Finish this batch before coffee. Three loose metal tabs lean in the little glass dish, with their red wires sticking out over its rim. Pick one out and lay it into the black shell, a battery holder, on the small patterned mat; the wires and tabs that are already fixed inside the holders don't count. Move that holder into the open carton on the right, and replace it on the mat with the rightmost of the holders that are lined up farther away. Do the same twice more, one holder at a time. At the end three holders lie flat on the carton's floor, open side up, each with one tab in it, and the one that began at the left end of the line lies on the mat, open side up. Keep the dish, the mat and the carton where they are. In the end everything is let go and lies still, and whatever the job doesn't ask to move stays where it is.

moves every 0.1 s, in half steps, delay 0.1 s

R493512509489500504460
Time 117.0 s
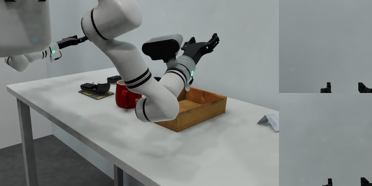C517 R548530478546465582581478445062e483514400 L435546609562484577577497437062e382514516

R485522519480500510460
R479538517468500515462
R479546517464500517481
R478546518462500516492
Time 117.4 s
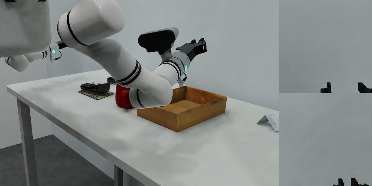C517 R544535484547485587583476450013e476513386 L435546609562484577577497437062e382514516

R477544523462500516500
R476544524464500517500
R476544524465500516500
R475542526463498515500
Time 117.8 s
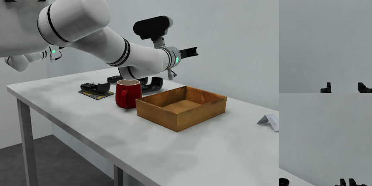C517 R539544490547513587587475457012e473511378 L435546609562484577577497437062e382514516

R475540526462498516500
R475538529465498516500
R474538530465498516500
R473538532465498516500
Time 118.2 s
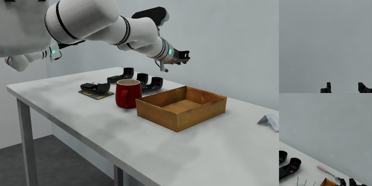C517 R534553495543541580590475465012e478510380 L435546609562484577577497437062e382514516

R473534532465498516500
R470536535467498517500
R471532538467496517500
R471532538467496517500
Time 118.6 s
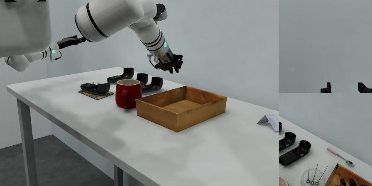C517 R528561501536565567593478472012e488510393 L435546609562484577577497437062e382514516

R470532535465498516500
R470530535468498515500
R473524532475496513500
R478518526480498510500
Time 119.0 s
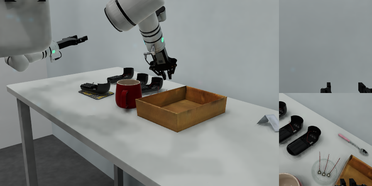C517 R524568507527581551596482477012e497506410 L435546609562484577577497437062e382514516

R486510515488498506500
R487508513491498505500
R490512510489500507500
R487510513491498505500
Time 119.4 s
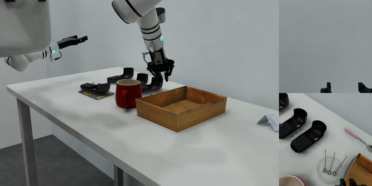C517 R522570509524587544596484479012e499503419 L435546609562484577577497437062e382514516

R487510513491498505500
R488510509491500505500
R489508511491500505500
R490510510492498504500e510478530
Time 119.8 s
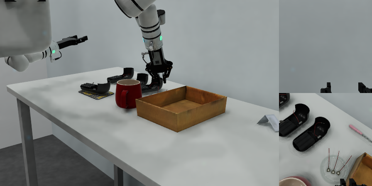C517 R520572510521590538597486480012e500501425 L435546609562484577577497437062e382514516

R492504507e509484517
hold
hold
hold
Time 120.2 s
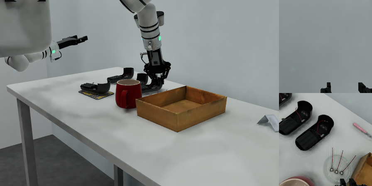C517 R519573511519591536597487481012e500499428 L435546609562484577577497437062e382514516

hold
R500508526506500499500
R496518550508500499500
R490526565513498500500
R486526573514496498500
R491520551510498500500
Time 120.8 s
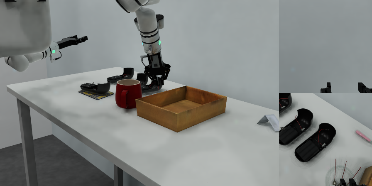C517 R520578522521588543597487480012e497498433 L435546609562484577577497437062e382514516

R490522545510498500500e491490528
R496530548510498500500e487488533
R499530540506498499500
R495526532
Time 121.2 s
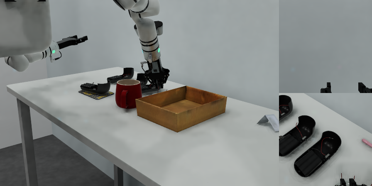C517 R520583531521585548597487480012e494497439 L435546609562484577577497437062e382514516

R494524521
R495518516
R493510509500500500489
R492504504500500500489
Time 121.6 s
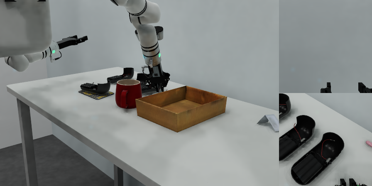C517 R520586534521585548597488480005e491495445 L435546609562484577577497437062e382514516

R494502501
R494502501
R494502501
R494502501
R496494499
R496488499
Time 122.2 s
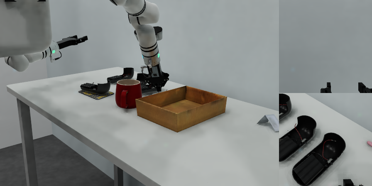C517 R519586534520585549597488481000e491495445 L435546609562484577577497437062e382514516

R502476497
R506468495e533486483
R502456497e538482484
R500446500
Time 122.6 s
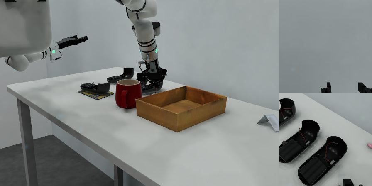C517 R518580534520585548597488481000e494494442 L435546609562484577577497437062e382514516

R493462502
R490484500
R490494500
R489494501
